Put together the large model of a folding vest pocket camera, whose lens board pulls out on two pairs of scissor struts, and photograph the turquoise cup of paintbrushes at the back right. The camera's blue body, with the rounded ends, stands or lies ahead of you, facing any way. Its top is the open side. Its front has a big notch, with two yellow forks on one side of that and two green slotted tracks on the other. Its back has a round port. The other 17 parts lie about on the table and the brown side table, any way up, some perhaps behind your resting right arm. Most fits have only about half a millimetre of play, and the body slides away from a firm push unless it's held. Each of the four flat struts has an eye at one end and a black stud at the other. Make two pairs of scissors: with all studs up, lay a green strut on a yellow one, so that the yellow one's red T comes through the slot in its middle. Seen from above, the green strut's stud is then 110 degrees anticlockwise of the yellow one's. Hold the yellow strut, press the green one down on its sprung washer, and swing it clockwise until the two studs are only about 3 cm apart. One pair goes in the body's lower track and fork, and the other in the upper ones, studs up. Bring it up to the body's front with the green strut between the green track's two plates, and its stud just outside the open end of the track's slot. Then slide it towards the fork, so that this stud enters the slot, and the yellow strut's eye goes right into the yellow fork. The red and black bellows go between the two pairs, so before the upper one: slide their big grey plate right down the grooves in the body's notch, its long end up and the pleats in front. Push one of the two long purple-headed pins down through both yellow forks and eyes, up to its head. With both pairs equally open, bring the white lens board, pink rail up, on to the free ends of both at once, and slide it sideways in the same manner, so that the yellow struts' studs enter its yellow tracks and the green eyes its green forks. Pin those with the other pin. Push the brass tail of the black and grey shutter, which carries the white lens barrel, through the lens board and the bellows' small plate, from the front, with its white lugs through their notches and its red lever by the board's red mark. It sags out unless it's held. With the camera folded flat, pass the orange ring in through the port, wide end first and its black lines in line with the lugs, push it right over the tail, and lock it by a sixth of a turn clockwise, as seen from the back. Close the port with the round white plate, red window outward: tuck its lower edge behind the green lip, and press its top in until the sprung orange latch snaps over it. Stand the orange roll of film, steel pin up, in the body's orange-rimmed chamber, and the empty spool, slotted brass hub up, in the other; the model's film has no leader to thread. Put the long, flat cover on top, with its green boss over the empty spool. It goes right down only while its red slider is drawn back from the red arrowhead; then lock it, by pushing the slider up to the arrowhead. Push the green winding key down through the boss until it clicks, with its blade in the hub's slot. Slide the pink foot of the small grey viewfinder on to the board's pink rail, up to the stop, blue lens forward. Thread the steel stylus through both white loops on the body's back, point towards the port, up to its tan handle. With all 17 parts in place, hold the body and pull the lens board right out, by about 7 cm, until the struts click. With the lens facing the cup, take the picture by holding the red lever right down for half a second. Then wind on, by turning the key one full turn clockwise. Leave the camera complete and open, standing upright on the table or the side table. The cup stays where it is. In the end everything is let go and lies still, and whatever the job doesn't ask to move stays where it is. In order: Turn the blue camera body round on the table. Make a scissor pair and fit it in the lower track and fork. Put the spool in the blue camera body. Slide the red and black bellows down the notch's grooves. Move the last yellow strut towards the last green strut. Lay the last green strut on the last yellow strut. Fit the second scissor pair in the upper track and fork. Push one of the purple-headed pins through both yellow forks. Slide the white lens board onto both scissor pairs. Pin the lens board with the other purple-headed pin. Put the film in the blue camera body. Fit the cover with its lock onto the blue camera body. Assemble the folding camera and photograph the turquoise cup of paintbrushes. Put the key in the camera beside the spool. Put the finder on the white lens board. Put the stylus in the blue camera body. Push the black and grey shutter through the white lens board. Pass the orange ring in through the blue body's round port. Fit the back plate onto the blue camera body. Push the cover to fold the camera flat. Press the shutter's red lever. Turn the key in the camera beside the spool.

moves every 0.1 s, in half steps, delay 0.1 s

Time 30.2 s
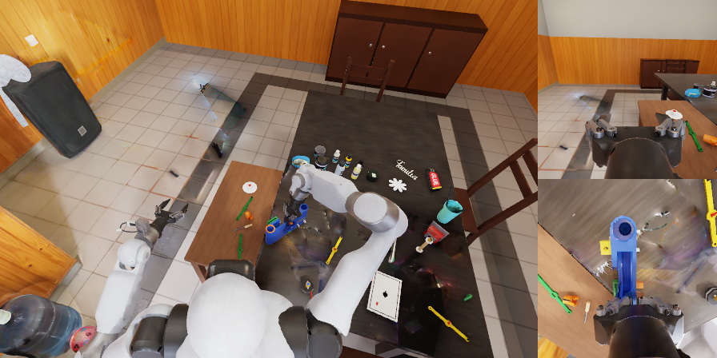C551 R530768400480597485557499418007e584652342 L410747419529525592596496472090e376757264

R486488508502536501494
R488490509502536501494
R488490509502536501494
R488490509501538502494
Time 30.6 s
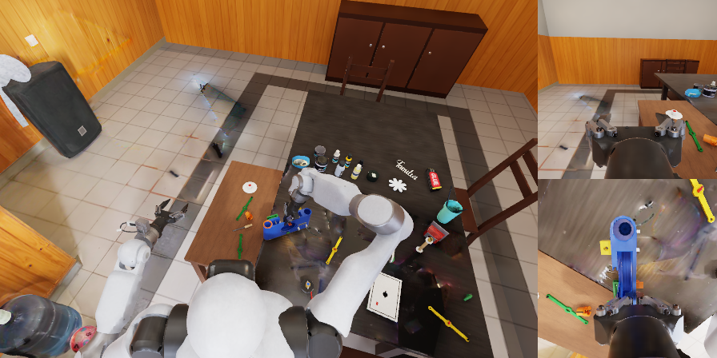C551 R528768400477597491533499406007e586651339 L410747419529525592596496472090e376757264

R488490509501538502494
R490490511502536501494
R491488513502536501494
R489488513502536501494
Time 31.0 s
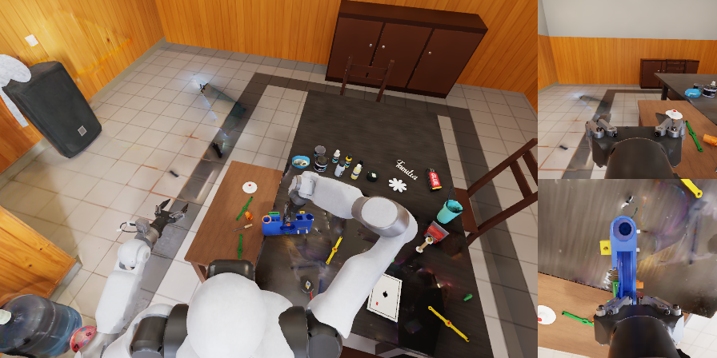C551 R527769401476597498506499400007e588650337 L410747419529525592596496472090e376757264

R487488514502536501494
R487486512502536501494
R489486513502536501494
R490486515502536501494e483476492
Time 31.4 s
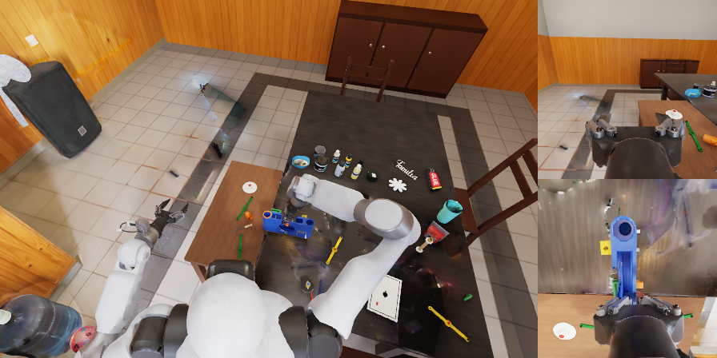C551 R526769403477597504478499402007e590650336 L410747419529525592596496472090e376757264

R490488515502536501494e474466495
R495490514502536499494
R500490515502536499494
R493488514502536501494e470470496
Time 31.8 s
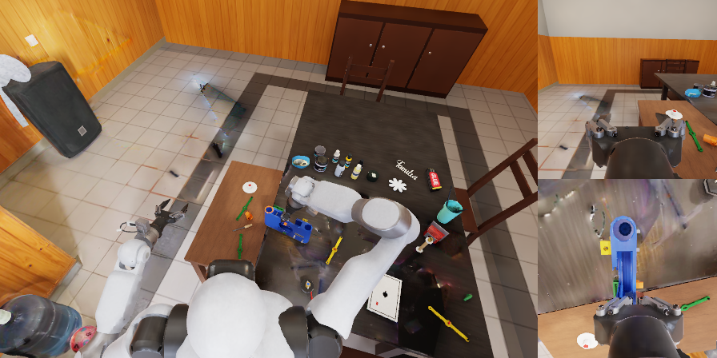C551 R525769405479597511452499412007e587646335 L410747419529525592596496472090e376757264

R490488515502536501494e453458496
R498490517504534499494
R503490520504536499494
R500490515502536499494e443460496
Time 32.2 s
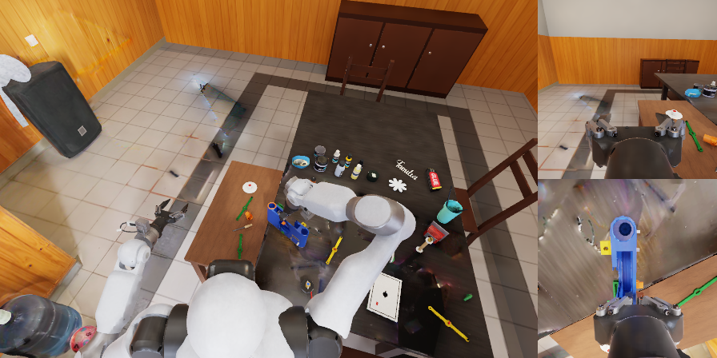C551 R525768407482597516430499429007e580642335 L410747419529525592596496472090e376757264

R496490516502536499494e427452497
R503488520503536497494
R508488521504536499494
R501488520504536501494
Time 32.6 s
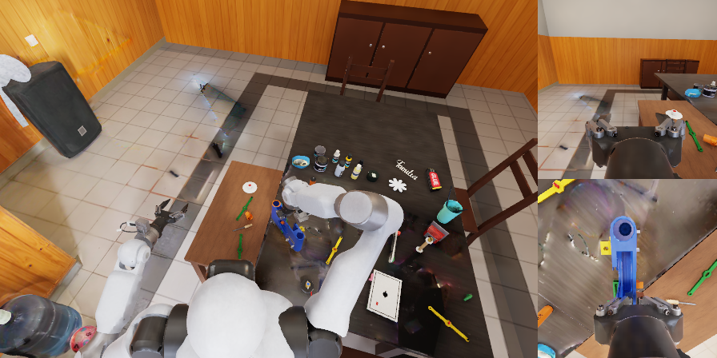C551 R525769408488597519413499450007e570636335 L410747419529525592596496472090e376757264

R501488520504538501494e462482498
R503490518504536499494e465486501
R505488519504536499494
R503488520504536499494
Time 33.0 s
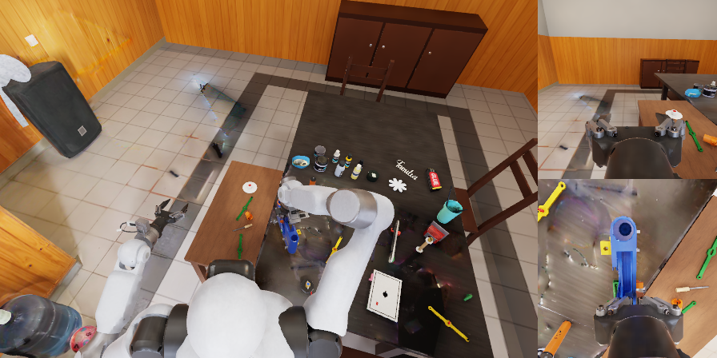C551 R526769409494597522403500476007e565634336 L410747419529525592596496472090e376757264

R499486519504522499494
R499486519504506501494e510504499
R498486517e518504499
R495490514
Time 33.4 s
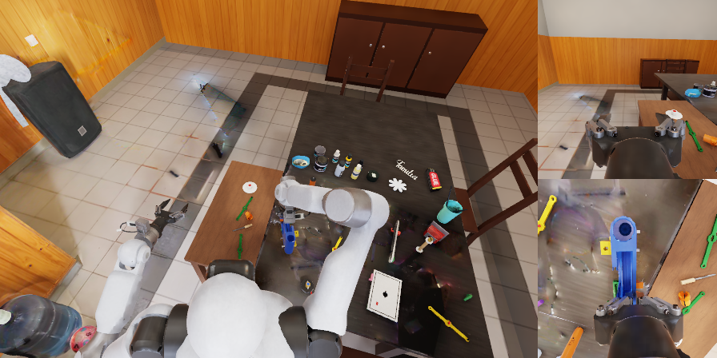C551 R526768410497597523401500488007e562633336 L410747419529525592596496472090e376757264

R494490510
R494490510
R496490509
R498494507
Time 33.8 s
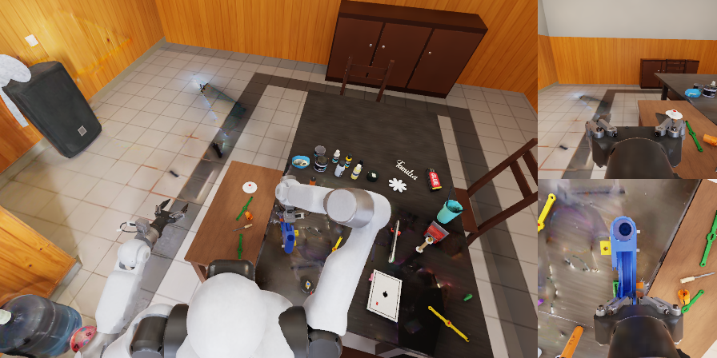C551 R526768411497597523401500488007e563634336 L410747419529525592596496472090e376757264

R499496504
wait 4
R501504502
R501508502
R501512502
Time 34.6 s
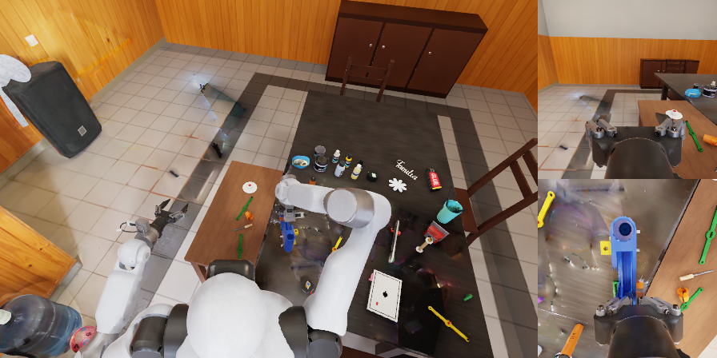C551 R526767412497597525401500488007e564634336 L410747419529525592596496472090e376757264

R500512500e525518510
R502512499e530522511
R500512500
R498512499502500499494
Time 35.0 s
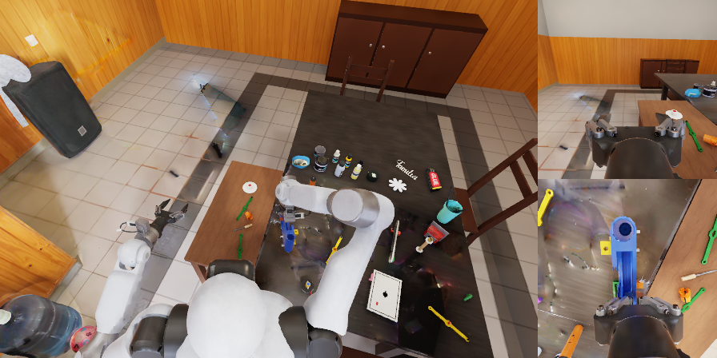C551 R526769412496597524401499488007e567637338 L410747419529525592596496472090e376757264

R500510500
R501508496e512512507
R500508494e512510505
R498506494
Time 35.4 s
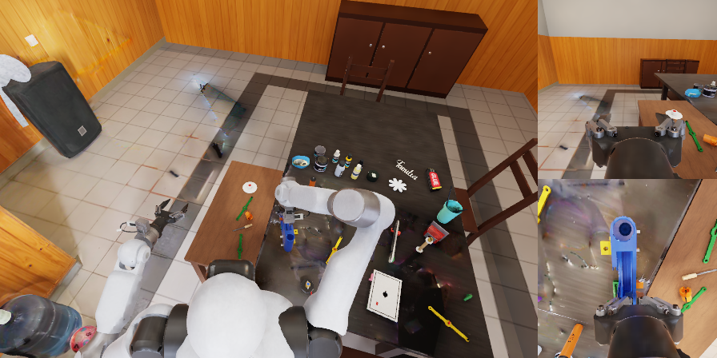C551 R526770413497596526401500489007e568638338 L410747419529525592596496472090e376757264

R498506494
R498506494
R500506494
R500506494
R500504494
R501504496
R501504496
R501504496
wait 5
R499500498500500500526
R500496500500500500526
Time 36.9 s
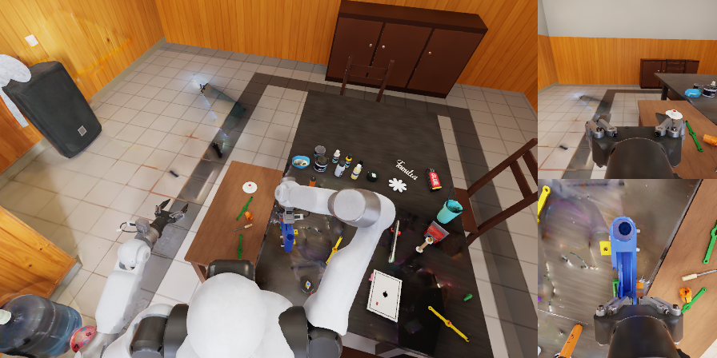C551 R526770412497597526401500488009e568638339 L410747419529525592596496472090e376757264

R501496504500500500522
R502494506502500499506
R503456497
R505420486
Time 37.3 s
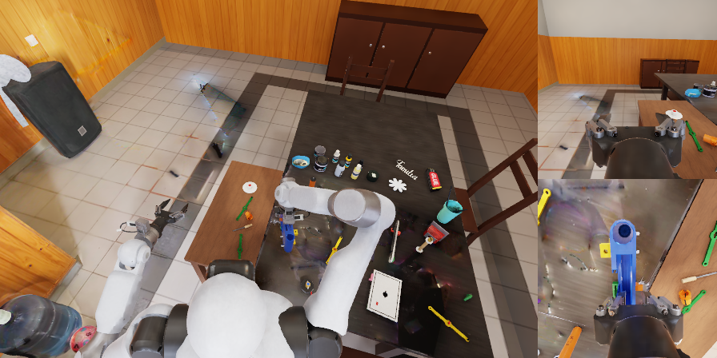C551 R526770411497597525401500488032e569637338 L410747419529525592596496472090e376757264

R501436496
R499476504
R501498504
R501496504
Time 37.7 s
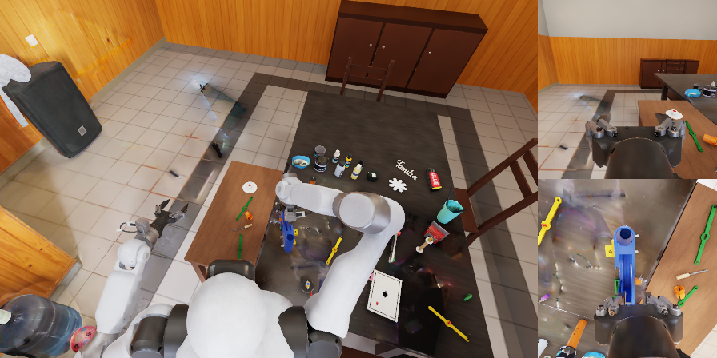C551 R526761410497597526401500488032e570633332 L410747419529525592596496472090e376757264

R501496504
R501496504
R501496504
R501496504
R501498504
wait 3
R495500503501498502500e500500500
R486500508503490503500e497500503
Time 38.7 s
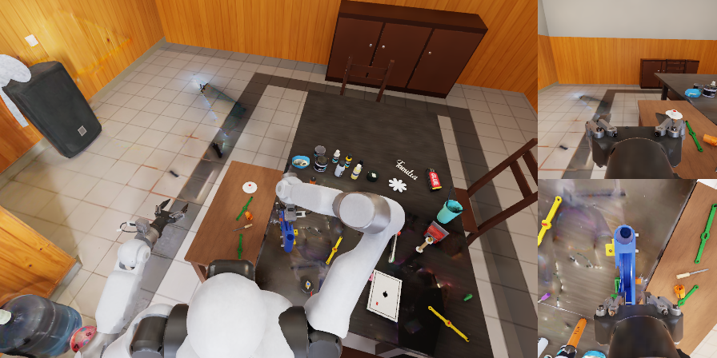C551 R526761410497596526401500488032e570633332 L410747419529525592596496472090e376757264

R472504510505478503500e495500503
R458506507507466502500e491500506
R446512498505456505500e489502507
R440516483502452506500e487502507
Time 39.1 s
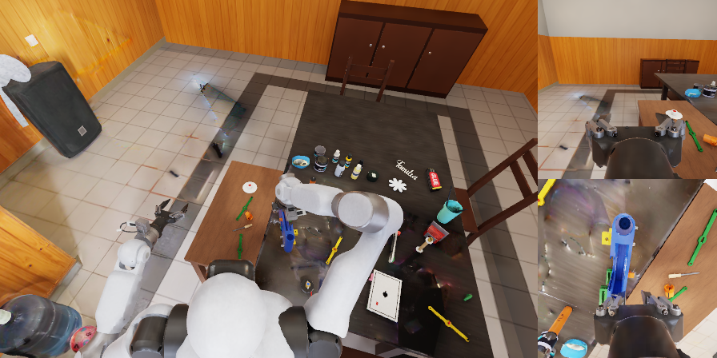C551 R519761413489595530405499469032e569633333 L410747419529525592596496472090e376757264

R446520467497450503500e486502510
R452522453494448500500e486502508
R462526442491450498500e486502508
R473526437489454499500e487502507
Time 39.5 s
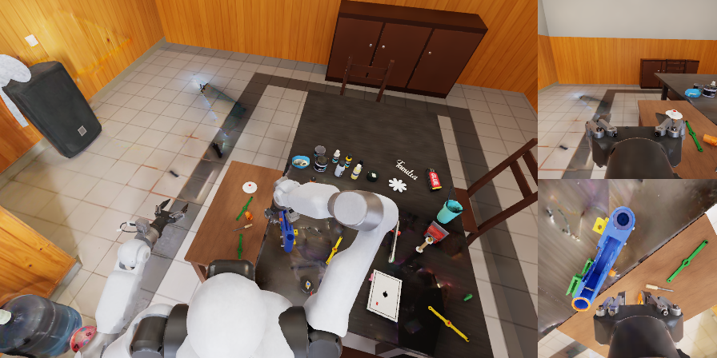C551 R509764406477595522423496436032e567633334 L410747419529525592596496472090e376757264

R486524440487462497500e489502507
R494518452489472497500e491502506
R498512469493482498500e493502506
R500506485498494499500e497502503
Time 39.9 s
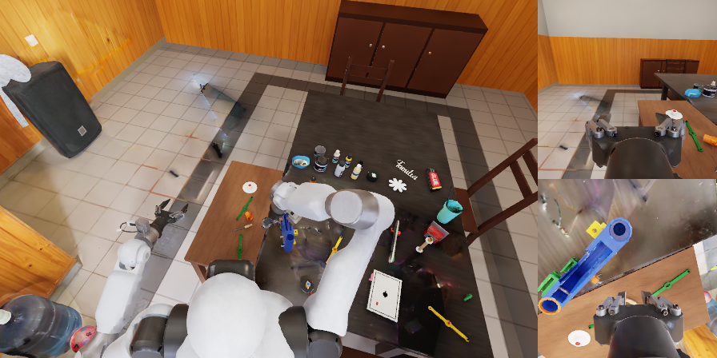C551 R506767396475596508442492419032e565634335 L410747419529525592596496472090e376757264

R498504494
R497504495
R497502497
R497502497
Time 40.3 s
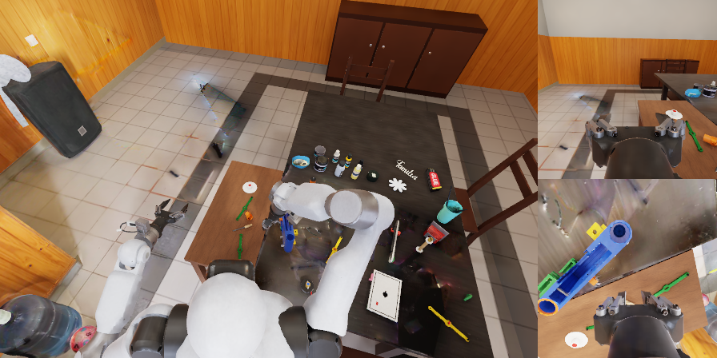C551 R506768395475597508442492419032e565634335 L410747419529525592596496472090e376757264

R497502497
R497502497
hold
R498502499500498500500e499502502
R490502503502492501500e497502505
R481502507504486501500e496506507
R472502510507480502500e495508512
R460502513509472504500e491510515
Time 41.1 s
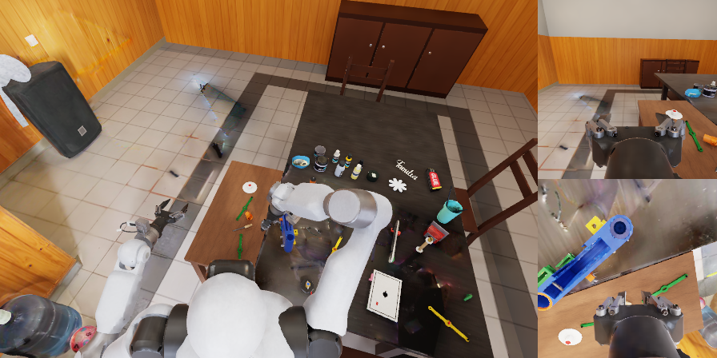C551 R504768395474596508448493415032e564634337 L410747419529525592596496472090e376757264

R453504508511466503500e490512517
R444504507512460505500e489516520
R438506500512454505500e487518522
R436508494512450505500e486520524
